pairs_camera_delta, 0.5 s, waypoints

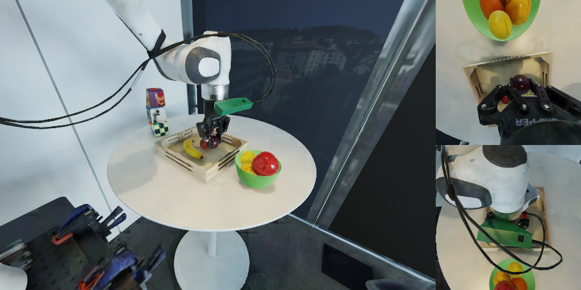R -16 -9 625, -4 87 50, -76 30 -58, 47. Camera 397, 3 -87 -49

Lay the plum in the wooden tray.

position x=+4 y=+9 z=+9 rotation rx=-0.2 ry=+0.7 rz=-0.5 grip=-41
